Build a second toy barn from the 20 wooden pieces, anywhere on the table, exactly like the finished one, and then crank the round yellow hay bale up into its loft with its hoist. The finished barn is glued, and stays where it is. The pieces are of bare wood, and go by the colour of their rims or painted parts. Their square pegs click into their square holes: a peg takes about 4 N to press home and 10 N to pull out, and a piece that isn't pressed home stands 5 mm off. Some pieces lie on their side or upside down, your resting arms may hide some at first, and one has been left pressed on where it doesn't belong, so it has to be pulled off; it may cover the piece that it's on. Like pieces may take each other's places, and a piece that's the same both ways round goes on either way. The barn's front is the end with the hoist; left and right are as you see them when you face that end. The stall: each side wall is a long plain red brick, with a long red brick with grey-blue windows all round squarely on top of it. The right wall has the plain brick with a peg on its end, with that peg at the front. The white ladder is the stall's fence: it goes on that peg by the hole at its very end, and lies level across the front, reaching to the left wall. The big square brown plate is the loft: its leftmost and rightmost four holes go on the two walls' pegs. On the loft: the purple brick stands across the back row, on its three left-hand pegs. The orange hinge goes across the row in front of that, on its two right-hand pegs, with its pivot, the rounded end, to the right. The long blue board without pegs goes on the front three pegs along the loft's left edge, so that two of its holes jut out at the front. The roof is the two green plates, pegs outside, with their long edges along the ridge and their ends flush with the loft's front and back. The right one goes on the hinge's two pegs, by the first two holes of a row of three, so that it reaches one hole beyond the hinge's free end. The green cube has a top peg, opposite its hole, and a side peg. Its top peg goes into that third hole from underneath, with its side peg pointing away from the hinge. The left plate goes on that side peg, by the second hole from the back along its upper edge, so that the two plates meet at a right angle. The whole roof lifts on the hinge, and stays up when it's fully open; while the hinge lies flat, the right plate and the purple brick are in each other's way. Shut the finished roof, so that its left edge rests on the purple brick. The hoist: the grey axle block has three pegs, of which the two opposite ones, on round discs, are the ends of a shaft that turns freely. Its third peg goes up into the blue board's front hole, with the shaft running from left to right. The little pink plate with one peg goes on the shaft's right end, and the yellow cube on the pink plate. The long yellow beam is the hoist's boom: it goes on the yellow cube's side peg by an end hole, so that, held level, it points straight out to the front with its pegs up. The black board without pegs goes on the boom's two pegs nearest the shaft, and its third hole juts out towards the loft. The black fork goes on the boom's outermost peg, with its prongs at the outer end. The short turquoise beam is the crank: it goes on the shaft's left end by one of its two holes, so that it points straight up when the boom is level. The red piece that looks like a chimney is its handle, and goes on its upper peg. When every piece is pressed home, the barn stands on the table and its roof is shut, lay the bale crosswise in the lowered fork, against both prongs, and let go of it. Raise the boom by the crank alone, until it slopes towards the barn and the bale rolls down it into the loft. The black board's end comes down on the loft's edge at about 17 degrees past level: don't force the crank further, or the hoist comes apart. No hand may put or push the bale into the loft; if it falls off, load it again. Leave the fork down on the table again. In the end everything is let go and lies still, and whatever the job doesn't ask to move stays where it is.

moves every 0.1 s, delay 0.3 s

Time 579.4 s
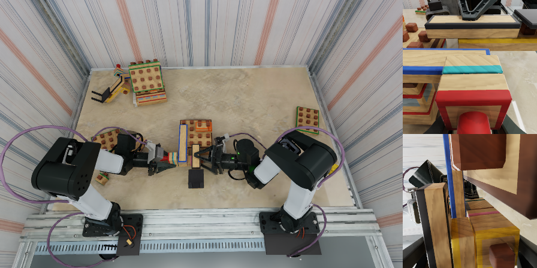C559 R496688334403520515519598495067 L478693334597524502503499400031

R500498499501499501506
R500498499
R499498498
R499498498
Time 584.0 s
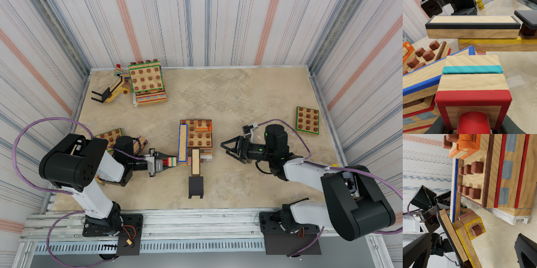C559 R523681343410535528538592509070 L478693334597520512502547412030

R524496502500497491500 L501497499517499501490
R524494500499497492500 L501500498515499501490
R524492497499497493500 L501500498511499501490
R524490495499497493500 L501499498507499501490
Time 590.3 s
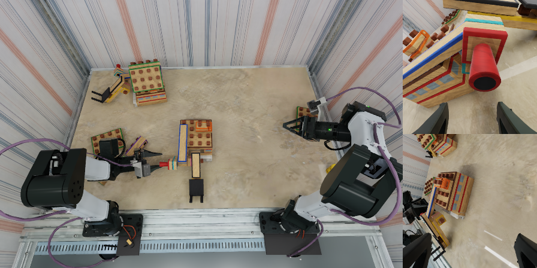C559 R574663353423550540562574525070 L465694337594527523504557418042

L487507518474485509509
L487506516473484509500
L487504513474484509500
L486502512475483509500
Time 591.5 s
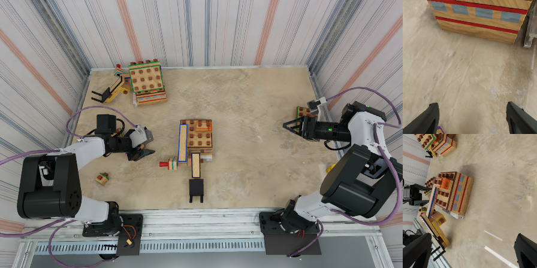C559 R574663353423550540562574525070 L452695353565569531537507407059

L480487494481480512500
L479486492482479512500
L478484490483479512500
L477482488483479513500
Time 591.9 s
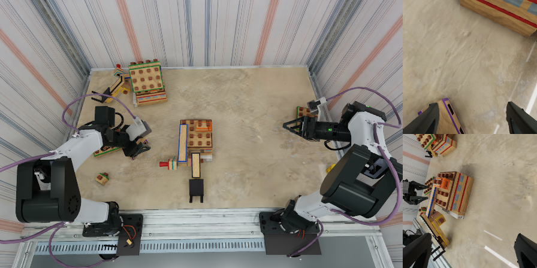C559 R574663353423550540562574525070 L447692354553579530551498414059

L476480486484478514500
L475479484485478514500
L475478486489479514500
L475476489492479514500
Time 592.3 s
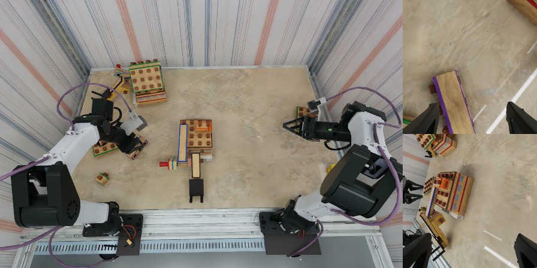C559 R574663353423550540562574525070 L440687353535590526570494428059

L482492495495485510500
L488506499498490507500
L493516501499494504500
L496519500500496503500
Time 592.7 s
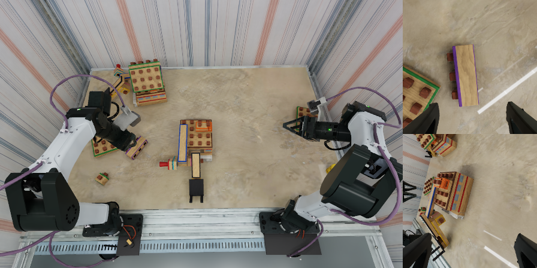C559 R574663353423550540562574525070 L434681351520595524581498441059

L498517501500498502500
L499514502
L500512502500499501500
L500512501
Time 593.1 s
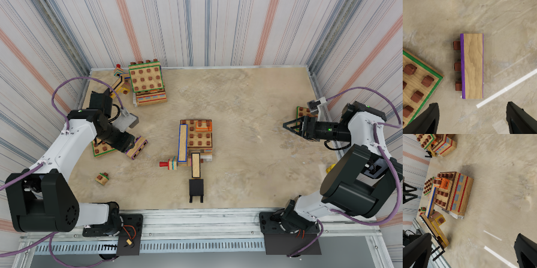C559 R574663353423551540562574525070 L432685349514596523585500447059

L501512500
L500513499499500500500
L500513499
L500509501
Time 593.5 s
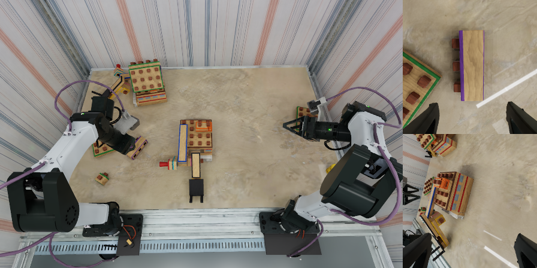C559 R574663353423551540562574525070 L432687349514596523585500447059

L500507502
L500506503
L500506502
L500506502
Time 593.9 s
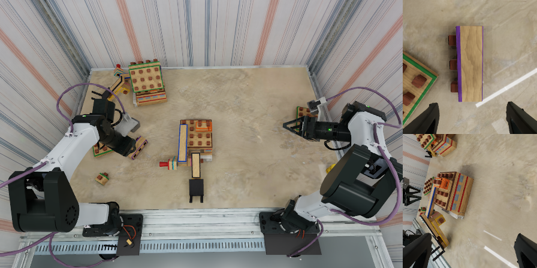C559 R574663353423551540562574525070 L432689348514596522585500447059

L500505501
L500504500
hold
hold
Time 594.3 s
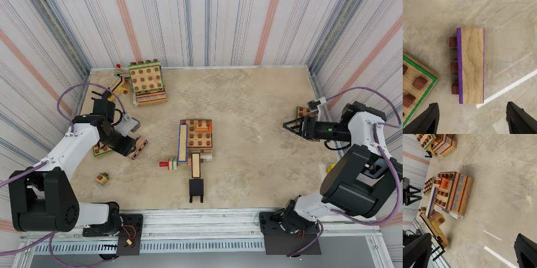C559 R574663353423551540562574525070 L432690349514596522585500447059

hold
hold
L500506504501500500500
L501513507502500500500
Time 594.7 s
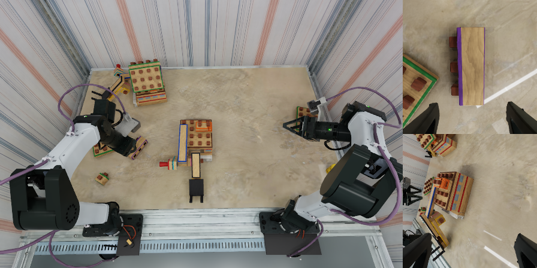C559 R574663353423551540562574525070 L432690349514596522585500447059

L501518508
L501519507
L501511508
L502509507
L502509507
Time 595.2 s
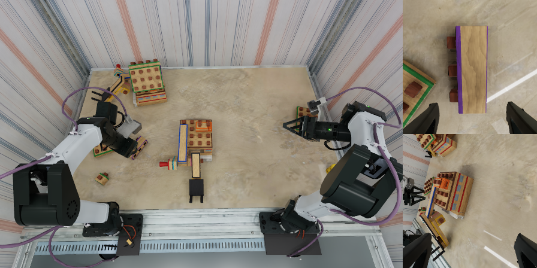C559 R574663353423551540562574525070 L432696350514597521585499447059

L502510505
L501507504
L501505504
L501505504501500501500
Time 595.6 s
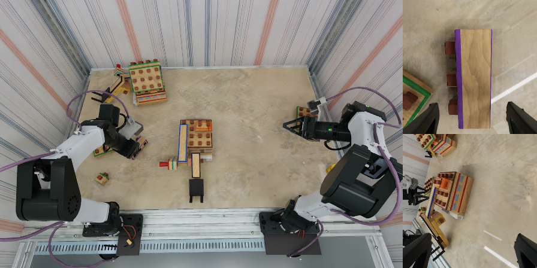C559 R574663353423551540562574525070 L433700351514596523585500447059

L502506502
L501508501499500501500
L501508500
L500506500
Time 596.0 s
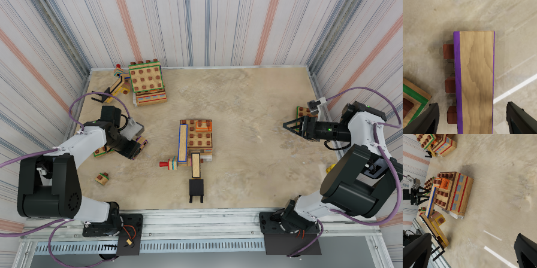C559 R574663353423551540562574525070 L433702351514596523584500446059

L500503500
hold
hold
hold
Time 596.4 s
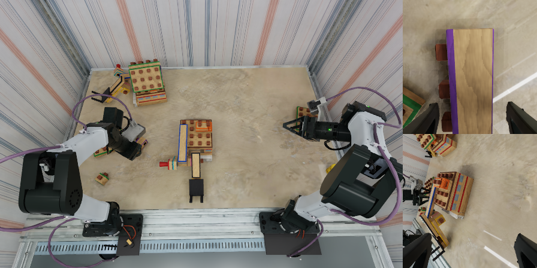C559 R574663353423551540562574525070 L433704351514597522584500446059

hold
hold
L500500500499499500460
L500500500499499500460
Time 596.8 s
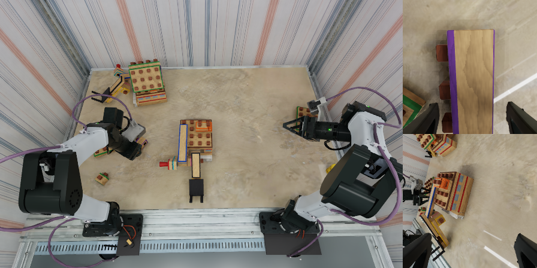C559 R574663353423551540562574525070 L433704351514596522584500446059

L500500500499500499460
L500500500499500499469
L500500500499500500469
L500500499499500500469
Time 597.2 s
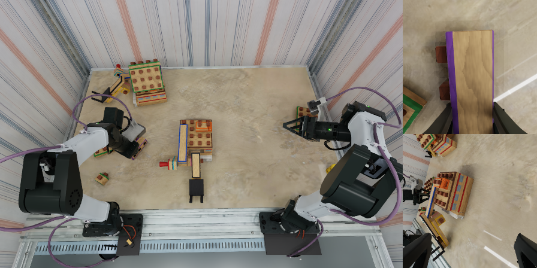C559 R574663353423551540562574525070 L433704351513596523585501447032

L500500500
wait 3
R491500505497495495489 L500488495498500500490
R482500509494490491489 L499477490496500500490
R471498515494485487494 L500467494
R465500516492484487500 L501460501501501500490
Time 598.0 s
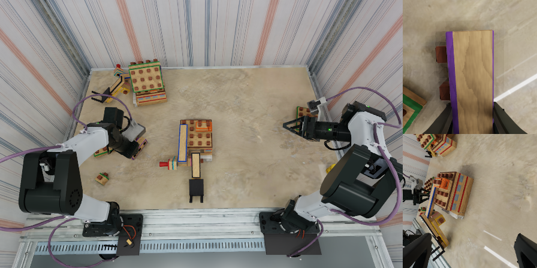C559 R575663353424551540563573526065 L433704351513597522585501447032

R464503515491485487500 L504461507506503499490
R464503514492487486500 L506467508508506499490
R474505509492492489500 L506475505507506499490
R473504507494493489500 L509478509508508499490
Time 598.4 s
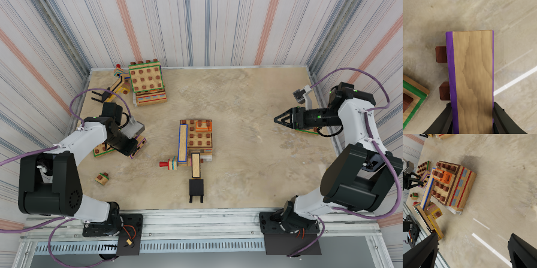C559 R563659359426562525566564539059 L433697351513597520585499447032

R470504507494493489500 L511477513511511499490
R469503508495493489500 L512476516512512498490
R464501506496492490500 L515475519514514498490
R465501505497493489500 L519472523517516497490
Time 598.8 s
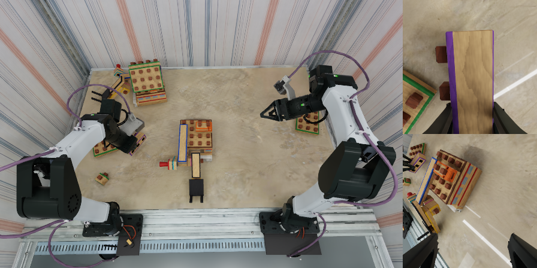C559 R553656362431570516568556548059 L434694352514597521583501444032

R465501504497494489500 L522471526519518497490
R463501501498494490500 L524470528521519497490
R463502499498495490500 L524468529522519497490
R464502498499495490500 L525467529522519496490
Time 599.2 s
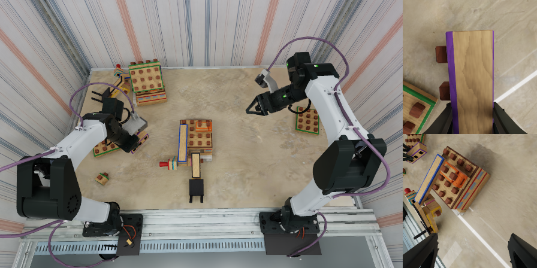C559 R540653365436576511566547558059 L437693354515596524576504435032

R462501498500495491500 L525466528522519496490
R462500497501496491500 L526465528522519496490
R463500496501496492500 L527464528522519497490
R463504497501497494500 L530461529524521497490
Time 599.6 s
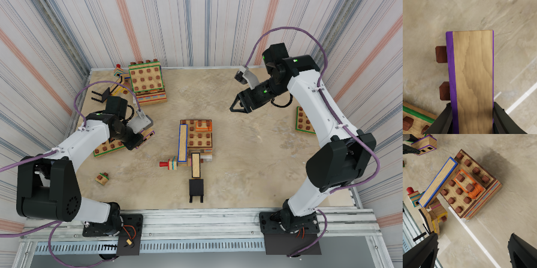C559 R527649364440580509563540567059 L442691358520593531566511426032

R464508498502497495500 L533459530526523497490
R473518499499499495500 L536457530528525496490
R480523502499500496500 L537455529529526496490
R488519507499502498500 L538454528530526497490
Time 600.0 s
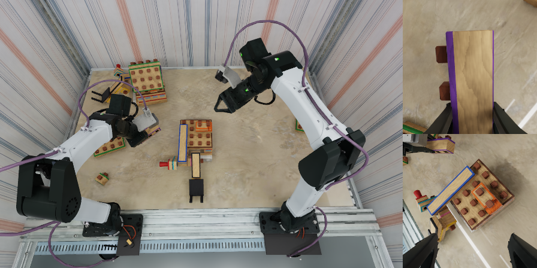C559 R515647361443582508559534573059 L448689363525589537553519418032

R493517508499503498500 L539453527530526497490
R495516507499502498500 L540453524531525497490
R495516506499502498500 L540453523531525497490
R495516505498502498500 L540454521531525497490
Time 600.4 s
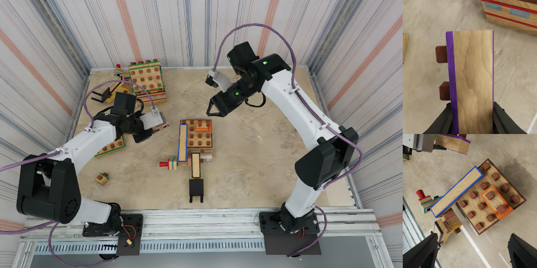C559 R511648361444582507558533574059 L456684367534582545535533412032

R495516505498502497500 L539456518531524497490
R496514504498501498500 L539458515531524497490
R497509503 L539460512531524497490
R499504501 L538464508530524498490
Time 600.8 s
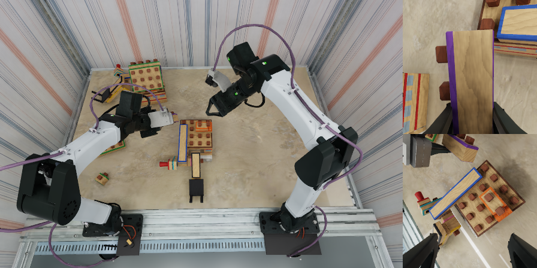C559 R510650361444583507559533573059 L466679372544573552517550415032

L537467504530523498490
L537467502530523498490
L537468500530523498490
L537466499530522498490
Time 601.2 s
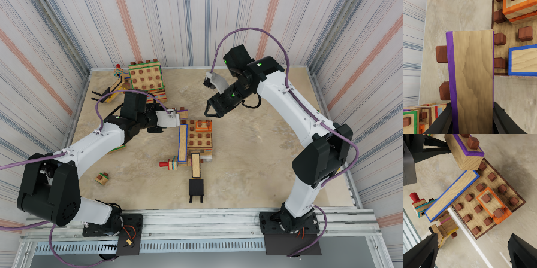C559 R509653362445584507560533573059 L475673374555562557501567426032

L535467498530521498490
L527471498525517497490
L523472497523515497490
L520473496521513497490
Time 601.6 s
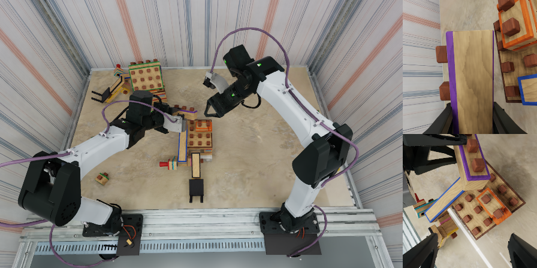C559 R509653362445583507560533573059 L484669373564551557488581442032

L520474494520513497490
L519476494518512497490
L515478496515509497490
L513480495514509497490
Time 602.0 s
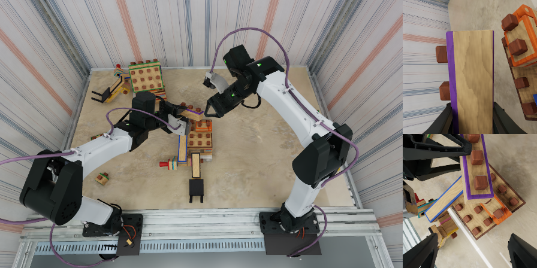C559 R509653362445584507560533573059 L489666373570544556482587455032

L513482494513508497490
L514483492513509497490
L515484492512509497490
L512484493511508496490
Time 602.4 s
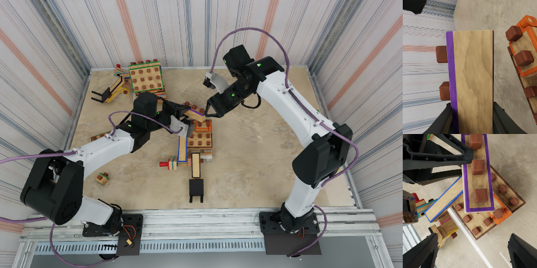C559 R509653362445584507560533573059 L492665372573540556479590462032

L509484495510506496490
L507484496509505496490
L507483497509505496490
L507483497509505496490
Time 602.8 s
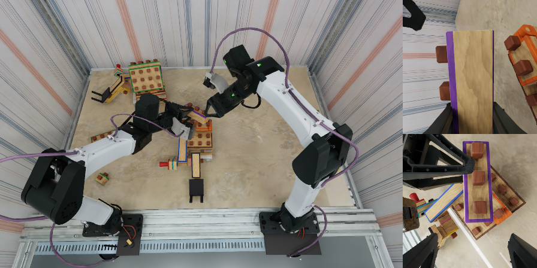C559 R509653362445584507560533573059 L494665371575539554478591465032

L506484497508505497490
L505485498507504497490
L504487498506503497490
L502490499504502498490
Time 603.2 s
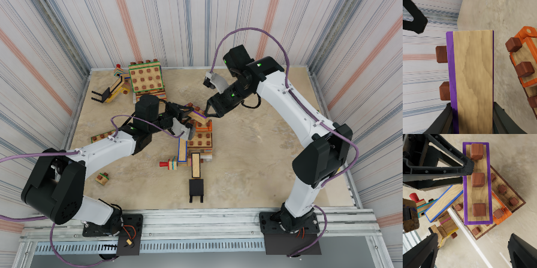C559 R509653362445584507560533573059 L495664370576537554478592468032

L501493499
L500495500
L499496500
L499496500
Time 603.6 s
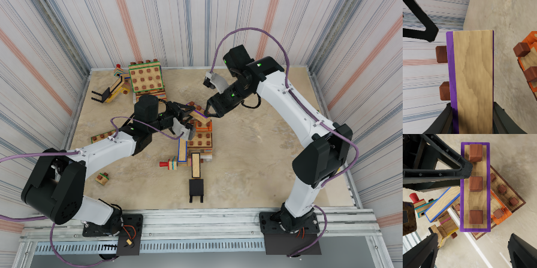C559 R509653362445584507560533573059 L496662370578533553479594472032

L499496500
L499496500
L499496501
L499497500
L499499501
hold
